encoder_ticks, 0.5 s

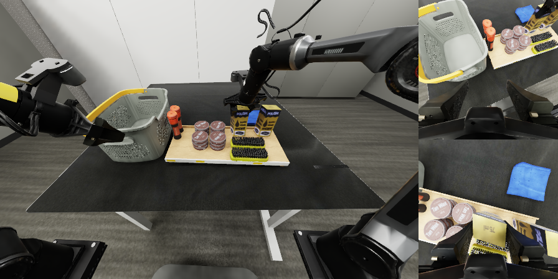R joints 27 105 -91 -10 56 17, 433 -168 171, 39 7 -92, 18 -98 1, 62. L joints -24 51 -46 4 52 -6, 222 222 251, 55 -24 -80, -41 -91 0, 83. Camera -22 -24 439, 73 -2 -68, -4 -100 -1
2357,3240,1015,1935,2682,2239,62,1772,2625,1526,2097,2637,1984,83

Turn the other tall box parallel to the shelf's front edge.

2355,3236,997,1939,2704,2232,78,1772,2625,1526,2097,2637,1984,84
